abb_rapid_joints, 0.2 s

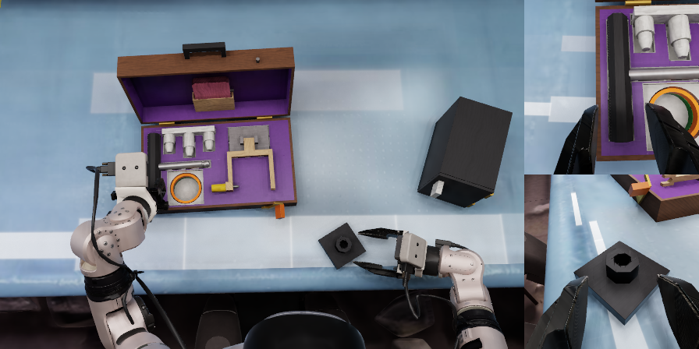R joints -7 -49 19 26 35 -29 73, 209 -149 35, 22 92 -33, 97 -24 -1, 50. L joints -29 35 21 -9 -76 91 44, 321 234 71, 59 0 -81, 6 -100 5, 36. Camera 98 33 940, 27 0 -96, 0 -100 0
T_ROB_R: MoveAbsJ [-6.6,-49.1,19.1,25.9,35.0,-28.5,73.1], vmax, fine, tool0;
T_ROB_R: g_MoveTo 49.5;
T_ROB_L: MoveAbsJ [-28.7,34.7,21.0,-9.3,-75.7,90.6,44.4], vmax, fine, tool0;
T_ROB_L: g_MoveTo 35.8;

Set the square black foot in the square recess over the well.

T_ROB_R: MoveAbsJ [-3.3,-52.8,15.6,25.5,39.8,-28.7,75.6], vmax, fine, tool0;
T_ROB_R: g_MoveTo 49.9;
T_ROB_L: MoveAbsJ [-23.5,37.4,21.3,-15.1,-103.9,90.7,65.8], vmax, fine, tool0;
